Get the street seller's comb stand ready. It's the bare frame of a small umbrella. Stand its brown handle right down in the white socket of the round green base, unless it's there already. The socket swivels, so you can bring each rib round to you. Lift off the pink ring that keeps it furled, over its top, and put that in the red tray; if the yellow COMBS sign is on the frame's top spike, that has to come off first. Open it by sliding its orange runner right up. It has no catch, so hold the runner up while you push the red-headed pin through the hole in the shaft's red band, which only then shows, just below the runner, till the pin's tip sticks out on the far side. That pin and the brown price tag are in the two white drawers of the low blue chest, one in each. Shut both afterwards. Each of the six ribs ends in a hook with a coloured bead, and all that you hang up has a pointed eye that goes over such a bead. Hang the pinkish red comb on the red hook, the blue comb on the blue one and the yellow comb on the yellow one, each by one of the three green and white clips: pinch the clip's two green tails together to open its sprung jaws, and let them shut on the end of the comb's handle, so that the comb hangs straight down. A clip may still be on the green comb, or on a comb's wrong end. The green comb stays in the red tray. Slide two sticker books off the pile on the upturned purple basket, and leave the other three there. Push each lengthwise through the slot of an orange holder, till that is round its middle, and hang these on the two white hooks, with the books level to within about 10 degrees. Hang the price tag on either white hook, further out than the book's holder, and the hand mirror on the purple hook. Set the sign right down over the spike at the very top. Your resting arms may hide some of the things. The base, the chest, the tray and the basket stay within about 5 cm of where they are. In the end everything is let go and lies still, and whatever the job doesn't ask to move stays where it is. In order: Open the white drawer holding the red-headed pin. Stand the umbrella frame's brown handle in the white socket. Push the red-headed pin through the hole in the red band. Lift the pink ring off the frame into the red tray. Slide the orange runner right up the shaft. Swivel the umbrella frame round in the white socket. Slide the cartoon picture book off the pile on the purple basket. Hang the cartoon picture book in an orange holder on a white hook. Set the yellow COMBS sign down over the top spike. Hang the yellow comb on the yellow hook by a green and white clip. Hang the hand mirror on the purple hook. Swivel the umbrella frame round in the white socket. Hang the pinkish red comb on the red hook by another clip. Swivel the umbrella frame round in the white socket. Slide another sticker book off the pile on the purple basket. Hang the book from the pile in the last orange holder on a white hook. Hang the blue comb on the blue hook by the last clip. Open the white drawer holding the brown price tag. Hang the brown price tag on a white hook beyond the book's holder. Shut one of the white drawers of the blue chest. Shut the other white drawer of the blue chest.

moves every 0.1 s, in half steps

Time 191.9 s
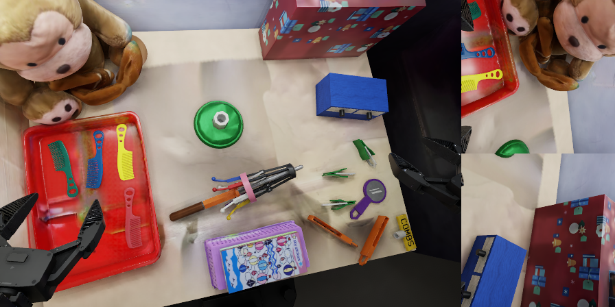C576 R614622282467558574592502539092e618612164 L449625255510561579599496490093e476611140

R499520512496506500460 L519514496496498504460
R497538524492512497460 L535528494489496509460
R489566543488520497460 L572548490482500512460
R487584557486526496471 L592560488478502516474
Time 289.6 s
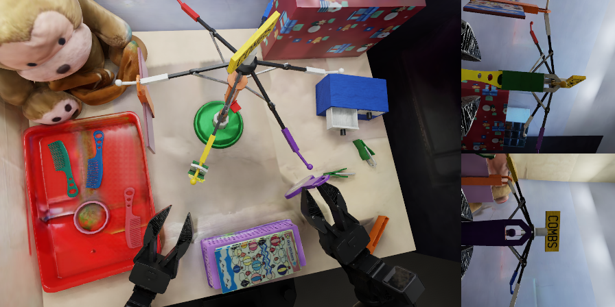C576 R558619258441476577579500561025e627600144 L496638246535465587592495462036e471609138

hold
hold
hold
hold
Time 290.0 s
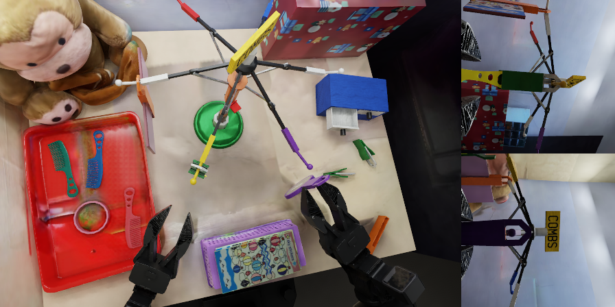C576 R558619258441476577579500561025e627600144 L496638246535465587592495462036e471609138

hold
hold
hold
hold
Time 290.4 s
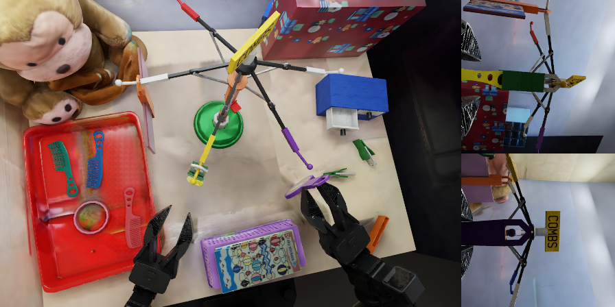C576 R558619258441476577579500561025e627600144 L496638246535465587592495462036e471609138

hold
hold
hold
hold
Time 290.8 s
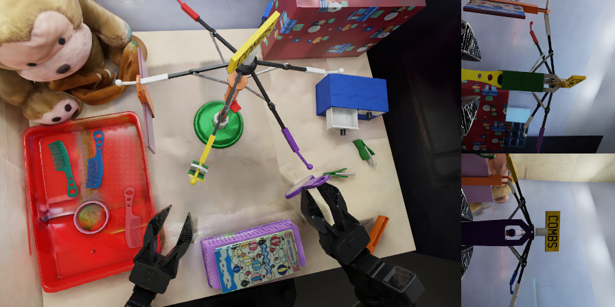C576 R558619258441476577579500561025e627600144 L496638246535465587592495462036e471609138

hold
hold
hold
hold
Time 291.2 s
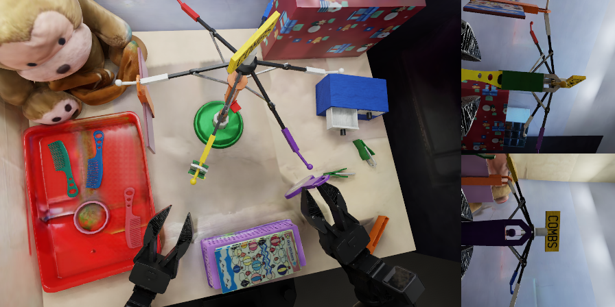C576 R558619258441476577579500561025e627600144 L496638246535465587592495462036e471609138

hold
hold
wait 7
R491502511498500498490
R483504522496498498490
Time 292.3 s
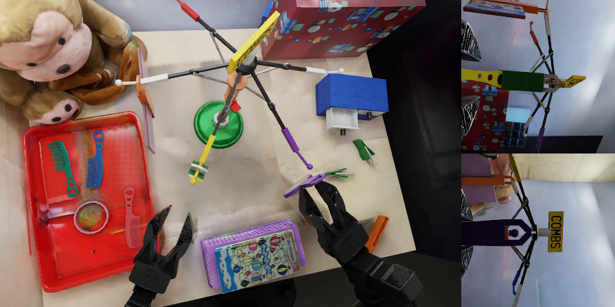C576 R556620259440477577579500561025e627600144 L496638246535465587592495462036e471609138

R479498528e515512528
R479498528e516514532
R477500526
R477504526
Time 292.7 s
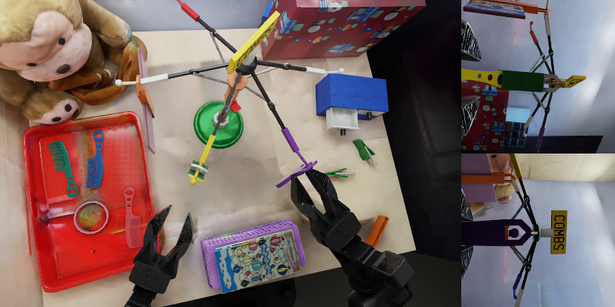C576 R552620265440478577579500562025e629603150 L496638246535465587592495462036e471609138

R487508529498498500490
R495510530498496500490e518512538
R518506534500488500490e544504553
R534502536500480498490
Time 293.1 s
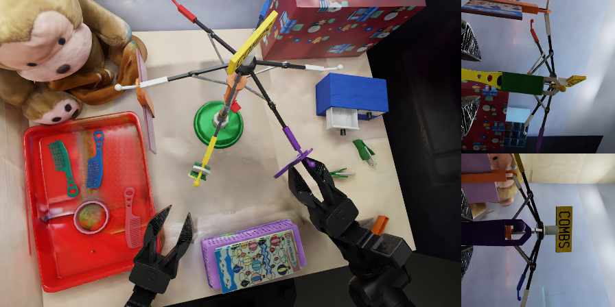C576 R553621271435478573574501567025e633605158 L496638246535465587592495462036e471609138

R548500552500476498490
R553500563500472498490
R554500577500470498490
R551498582500468496490
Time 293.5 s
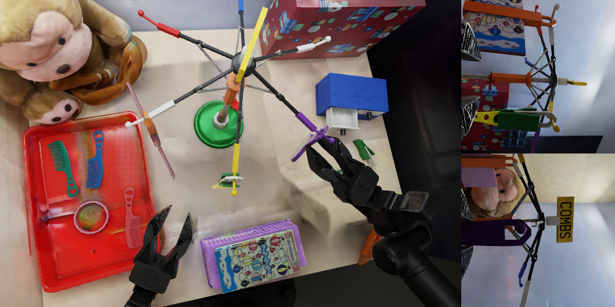C576 R562621282421479557558502581025e642604175 L496638246535465587592495462036e471609138

R540496589502468496490
R534496592502468498490e482508617
R523496595500470498490e462508620
R519492597500472500490
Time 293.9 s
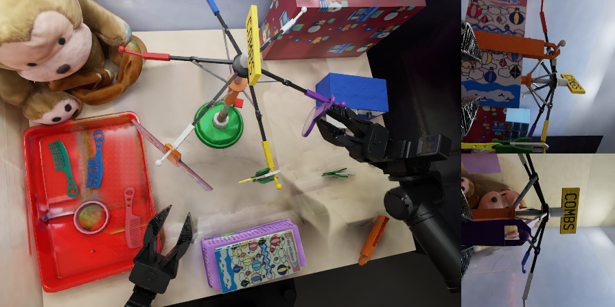C576 R568622298408481536536501593025e639604198 L496638246535465587592495462036e471609138

R512490588502476500490
R505492579502480500490
R500498554500486500490
R500502538500492500490
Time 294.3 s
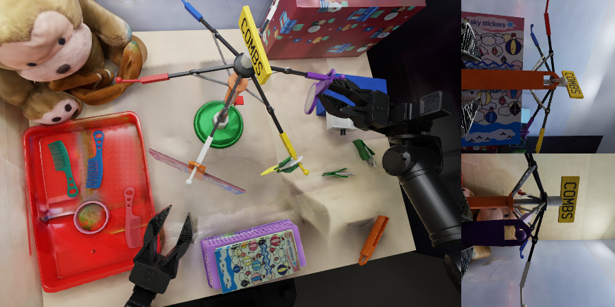C576 R569622311404481522523500597025e629601219 L496638246535465587592495462036e471609138

R500504518500498500514
R499502510498500500514
R500502500500500500512
R500502498500500500505
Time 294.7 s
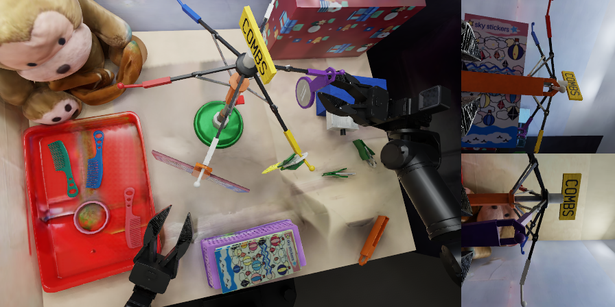C576 R568622313404481522522500598036e626600223 L496638246535465587592495462036e471609138

R500502500
hold
hold
hold
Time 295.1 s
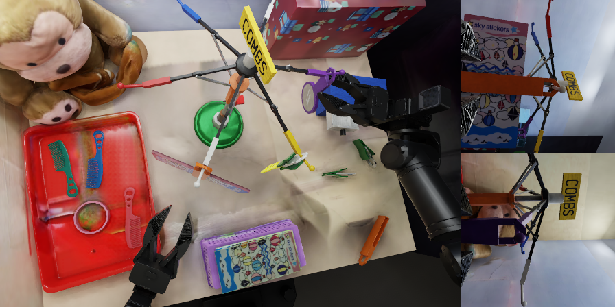C576 R568622313404481522522500598036e626600223 L496638246535465587592495462036e471609138

hold
hold
hold
hold
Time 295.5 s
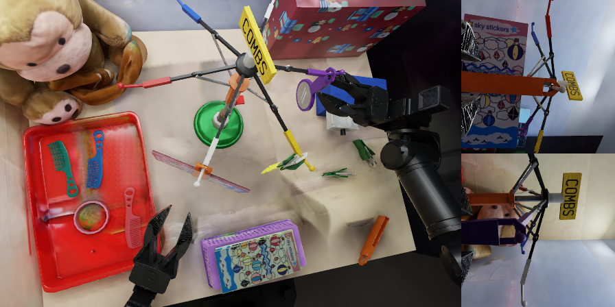C576 R568622313404481522522500598036e626600223 L496638246535465587592495462036e471609138

hold
hold
hold
hold
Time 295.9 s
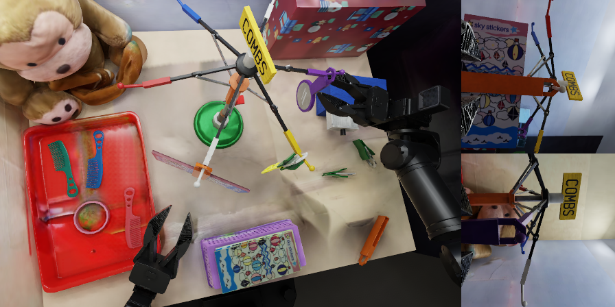C576 R568622313404481522522501598036e626600223 L496638246535465587592495462036e471609138

hold
hold
hold
hold
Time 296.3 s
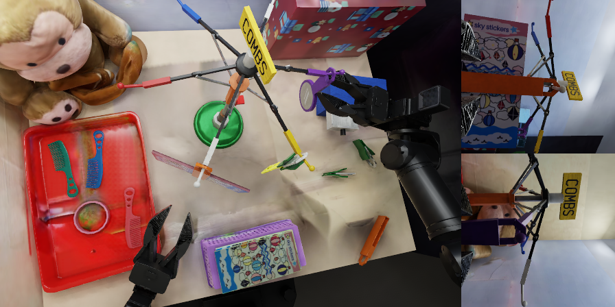C576 R568622313404481522522501598036e626600223 L496638246535465587592495462036e471609138

hold
hold
hold
hold
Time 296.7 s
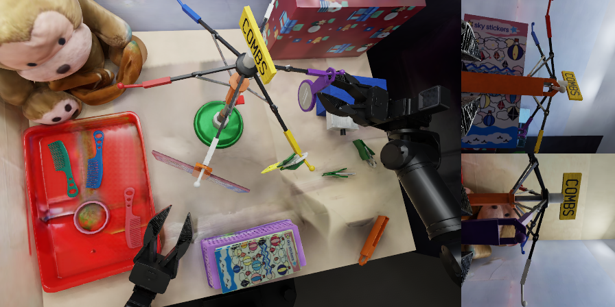C576 R568622313404481522522501598036e626600223 L496638246535465587592495462036e471609138

hold
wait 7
R523504495
R546510489
R550504470498506498487
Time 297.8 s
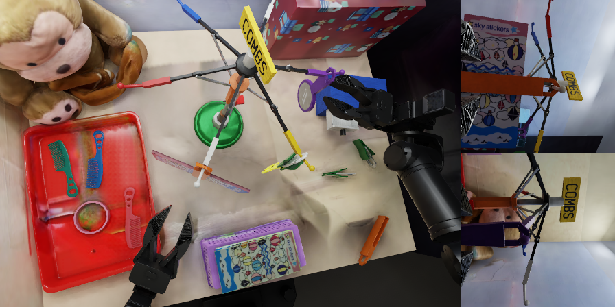C576 R573623311404481522523501597035e629600220 L496638246535465587592495462036e471609138

R540496450497512494487
R502486412495514489490
R470478394495516487500
R452472378495514487500
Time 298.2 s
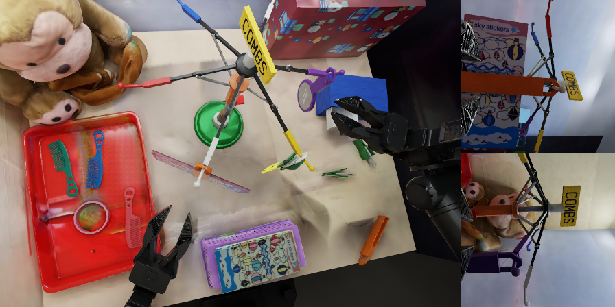C576 R574619297407489536536501593025e648598196 L496638246535465587592495462036e471609138

R453472380493514487500
R453470384492516485500e562442382
R453468386494516485500e547440391
R457464388495516487500
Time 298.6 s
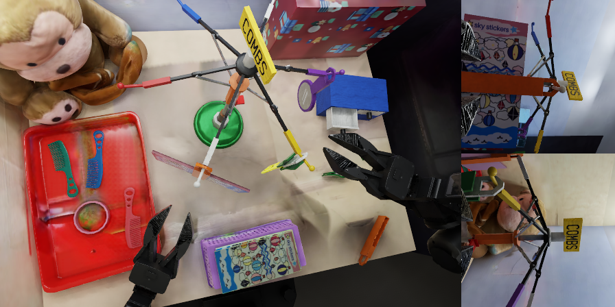C576 R565613276412501548548501588025e660587174 L496638246535465587592495462036e471609138

R459466388493516487500
R456472414493514491500
R454476442495510493500e501478456
R456486495498506498500
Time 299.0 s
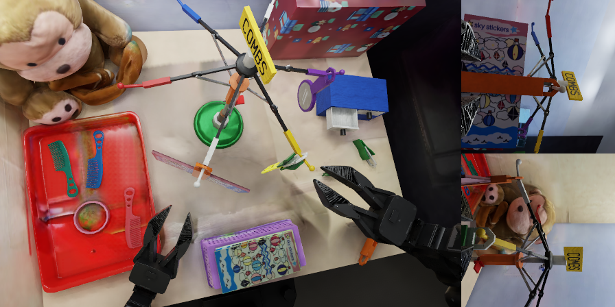C576 R557610262418509556556500583025e664579164 L496638246535465587592495462036e471609138

R456488533
R492490551502492500500
R528488552502484500500
R553494565502480498500
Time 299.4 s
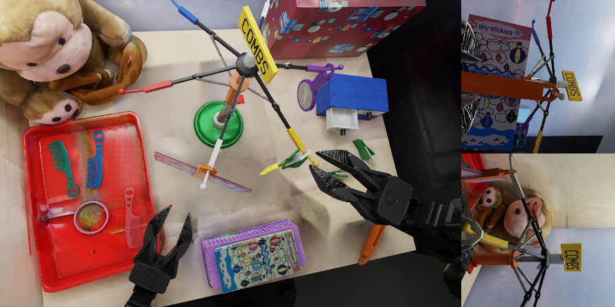C576 R556609270413509549550501587025e663583171 L496638246535465587592495462036e471609138

R556494573502478500500
R555494585504478500500e493518574
R548492590504478500500e482528583
R537492595502478500500
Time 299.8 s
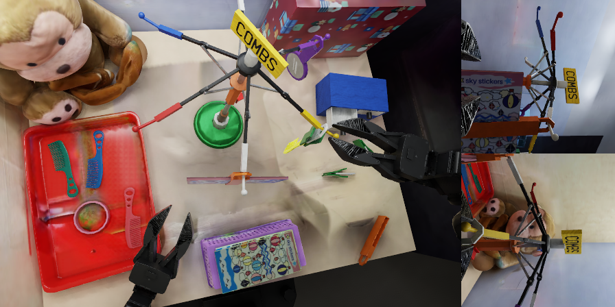C576 R566609284406509533533501594025e662586187 L496638246535465587592495462036e471609138

R531490598502478500500
R521488601502476500500
R512486604504476500500
R501484597504484500500
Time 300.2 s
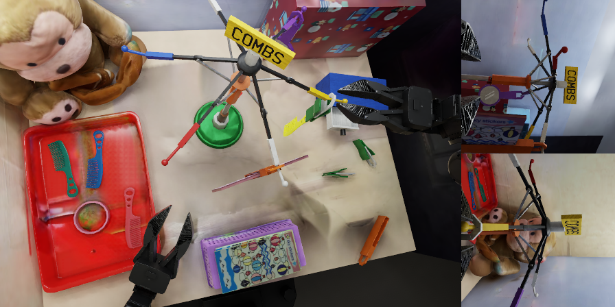C576 R571609302402509516516501599025e653590208 L496638246535465587592495462036e471609138

R496486586502492502500
R492490570e448506564
R491492561502504500500
R494490536
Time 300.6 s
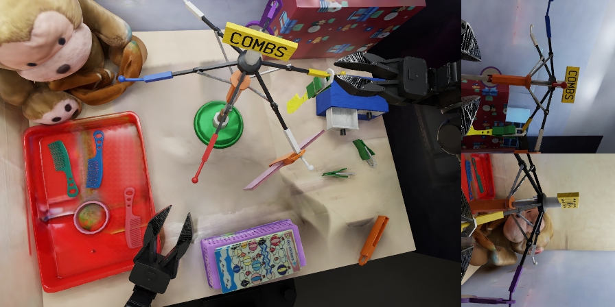C576 R569608315401509515515501599025e644592220 L496638246535465587592495462036e471609138

R500492514
hold
hold
hold
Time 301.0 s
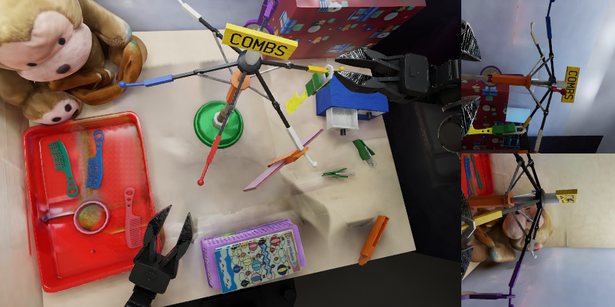C576 R570608316402509516516500599025e643591221 L496638246535465587592495462036e471609138

hold
hold
hold
hold
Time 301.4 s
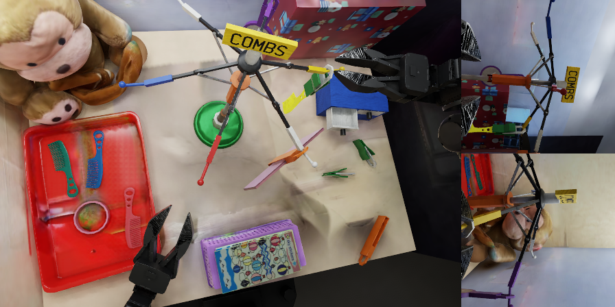C576 R569607316402509515516500599025e643591221 L496638246535465587592495462036e471609138

hold
hold
hold
hold
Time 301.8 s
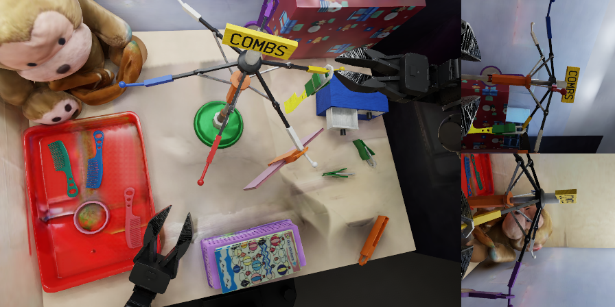C576 R569607316402509515516500599025e643591221 L496638246535465587592495462036e471609138

hold
hold
hold
hold
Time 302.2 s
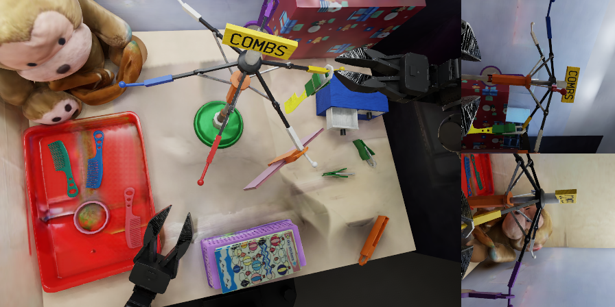C576 R569607316402509515516500599025e643591221 L496638246535465587592495462036e471608137

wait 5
R524500499 L486522498485492508500
R549500498500498500500 L474544497470486517500
R574520488499498492518 L449566490451474525500
R583540475500498484518 L435578488438464529500
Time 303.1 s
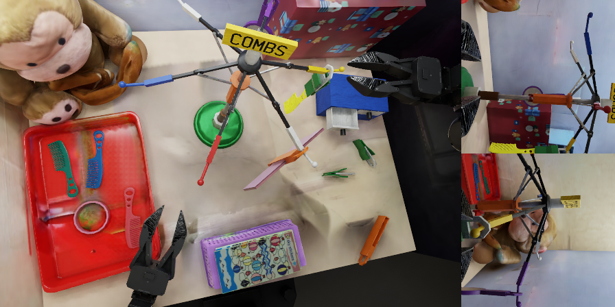C576 R579609314402512513513499599032e646589220 L490651246524496597597499476036e469601125

R578568455499496474514 L429558488435458521500
R565588441496494467505 L430534494436452511500
R556594434496494465500 L436514501438450499500
R554594432496494465500 L435508503438448493500e536498486
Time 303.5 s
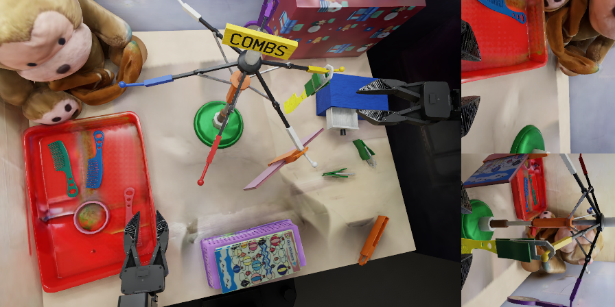C576 R592626303406534510510498600041e654586213 L475662244491543590600501510036e470591113

R554594430496494463500e531490455 L436524495431456488500e529534524
R556592432496492463500e527490457 L437544485423464483500
R556588434498494468500 L443546485433476484500e513584594
R558588434498494466500 L453540487444486483500e510582608
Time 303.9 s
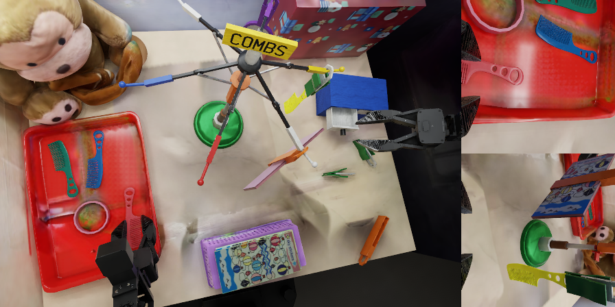C576 R604644291418556505505498600041e661583206 L467673238483580558596500529036e474600121

R556592430496494465500 L468514502471494491500e497550574
R554590430496492465500 L474492517496496500500
R555592428496492465500 L496498504
R556590430496492465500
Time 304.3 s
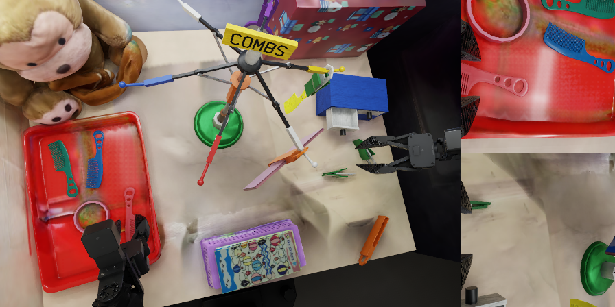C576 R615662278434575501500498600041e666578200 L464674239483584552595500531036e473605129

R545574441495494471500 Le476494501
R532554453496496479500 Le472492501
R515526476499498490500e501502488 L498504498
R505510489e499506492 L502502498
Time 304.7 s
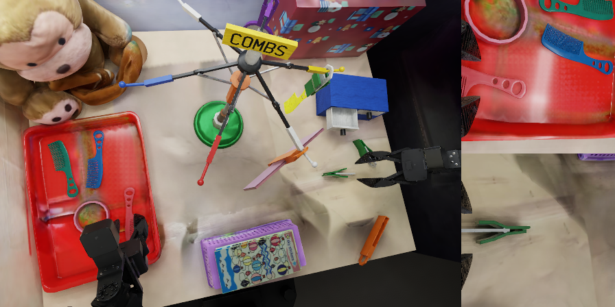C576 R621671271444583499498500600041e667576197 L463674239483584552595500531036e471604129

hold
hold
hold
hold
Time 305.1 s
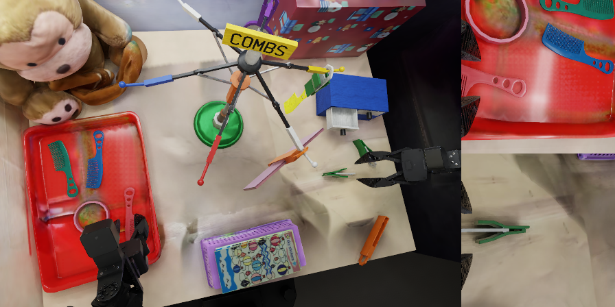C576 R621671271444583499498500600041e667577197 L463674239483584552595500531036e470604129

hold
hold
hold
R488516499 L499518510500504500500
R476532497 L498534520500510500500
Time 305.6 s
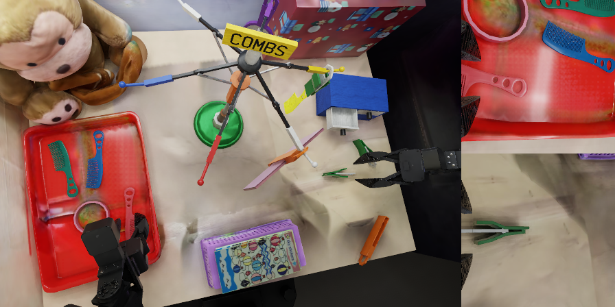C576 R620673271444583499498500600041e666578197 L463676240484584552596500529036e469604130

R472538497 L495538524500510502500
R476534501 L495534524500510502500
R481526504 L500528520
R486520502 L496520516
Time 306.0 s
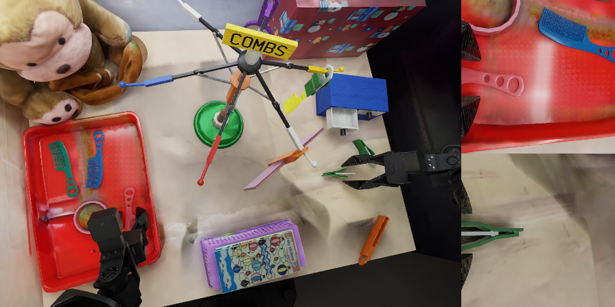C576 R615680270444583498498500600041e663583198 L462682244486584553597500524036e465605133

R494510503500500500460 L499510510
R498504502500500500460 L500504504
R500500504500498500467
R500500502500500500482 L500504498
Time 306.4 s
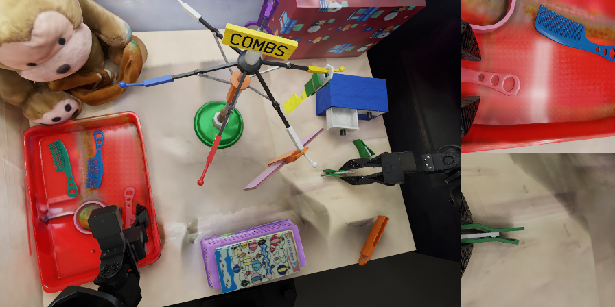C576 R614681270444583498497500600018e662584198 L462683245486584553597500524036e465605134

R500500502500500500482 L500504498
R502500500500500500482 L500504498
L500504498498500500465
L500504498498500500465
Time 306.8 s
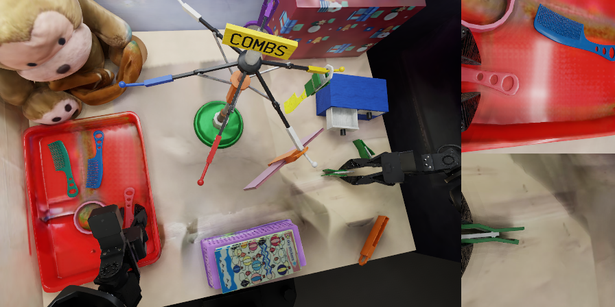C576 R614681270444583498497500600018e662584198 L462683246487584553597500524025e464605134

L498504496498500500474
L500504496498500500479
L498504496498500500479
L498504496498500500479
L498504496
L500504496
R500466500 L500504496
R500432500 L498504496
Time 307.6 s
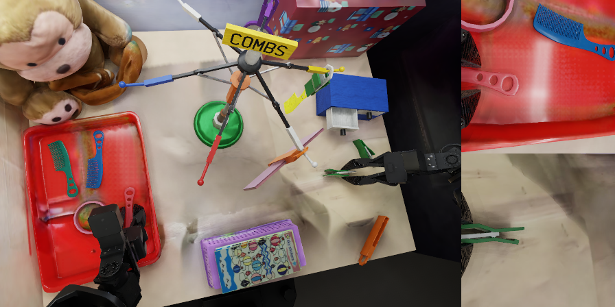C576 R615677270444583498498501600018e664581198 L462683246487584553597500524022e465605134

R498420504 L497482488500496500490
R496430500 L496458481500494500490
R496462496 L494434479502486500490
R498488498e501500494 L492424479502478500490
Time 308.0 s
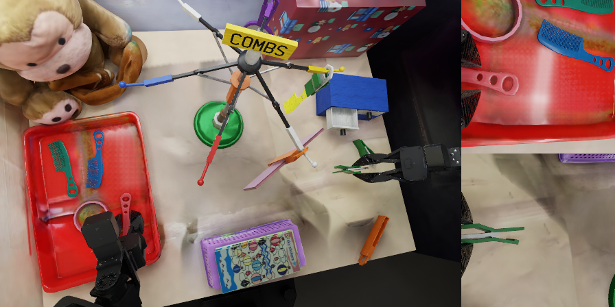C576 R615665271444583498497500600018e669573197 L462675241483584551595501531022e469605131

R498502496e497510494 L497420475502472500490
L495418475502470500490
L496434481504476498490e531500490
L493448489504482500490e501494488
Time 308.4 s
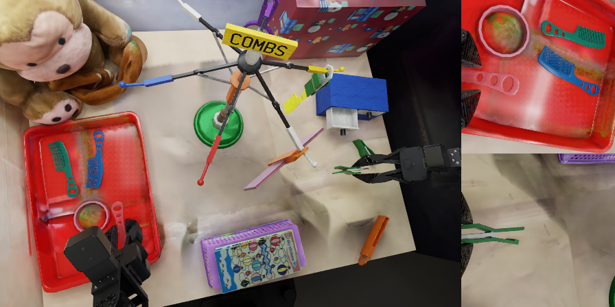C576 R615666270444583498497501600018e668574196 L462661236475584547588500547022e480607129

L493476491500492502490
L498488500
L496496502
L498496502
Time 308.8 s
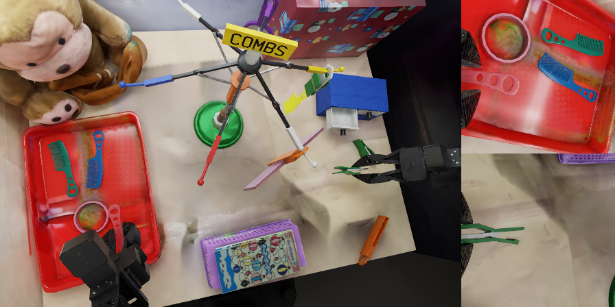C576 R615666270444583498497500600018e668574196 L461659235473584547587501549022e479606129

L498496502
L498496502
L498496502
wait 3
R479492493509492505490 L509478491508502487490
R457486489519486508490 L518456482515504474490
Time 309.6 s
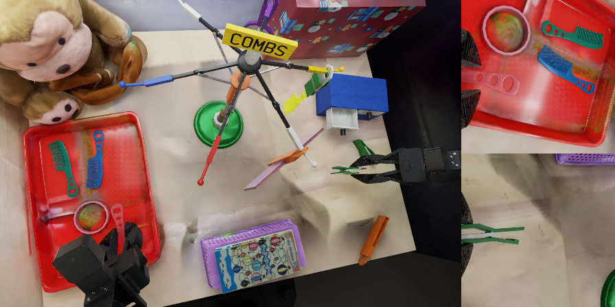C576 R611664270442581500494495600018e669574195 L464656235481584551588491547022e479603125

R428476476533476514490 L517428462525504461490e467420402
R407468469544468517490 L524406450532504447490e468384376
R400468456546466519490 L526410435535516458490
R403468453546466519490 L528420431540524470490
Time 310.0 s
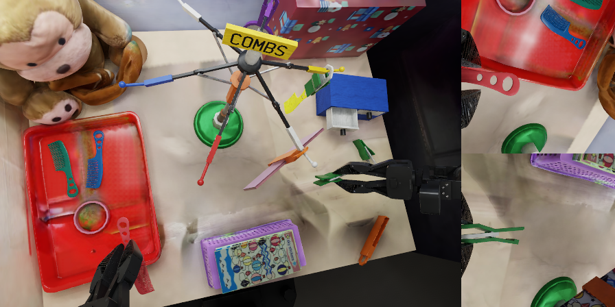C576 R593658265431572511475462589018e670573189 L472638228512570571582453532022e477584106

R408468445546466519490 L551434425548538489490e566326397
R410466441546466519490e488528462 L568440417556550504490e564314413
R413466438546466519490e483534460 L602474419550564522490e543348441
R415462438548466522490 L621506425542570537490e518396468
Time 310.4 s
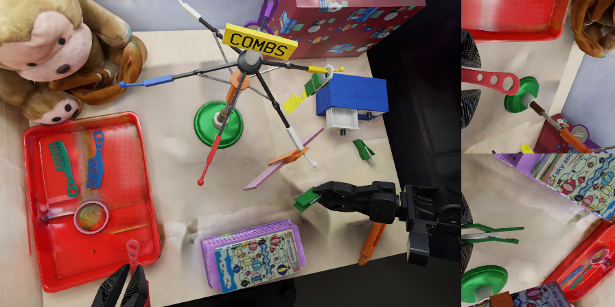C576 R574651252419556514463430561018e667578182 L479630220528548583590457494022e485563094

R414462444548466522490 L631554451527564549490e485458490
R411464449546468519490 L623586478514552556490
R405462465544470519490 L595574497507534541490
R400460474544468521490 L566552508505522529490e440526515
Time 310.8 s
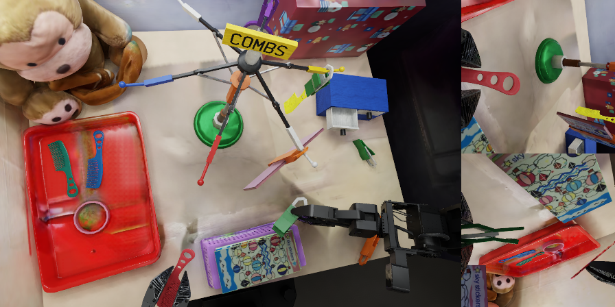C576 R556644242409540510463411526018e661587180 L497644216535552578593493463022e482561093

R396462492544470519490 L534526504502512514490e438510513
R393462504542470519490 L522508499500508502490
R388458513542470519490 L506502497
R387462519542472519490 L504502498
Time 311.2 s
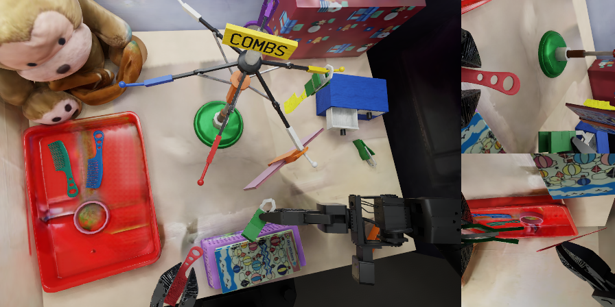C576 R535638242404527500473404490018e650598188 L500646216537553577591497459022e475562095

R407468517532478516490 Le471494505
R430476512523484511490 Le467494506
R467488508512492503490 L504500496
R488494503
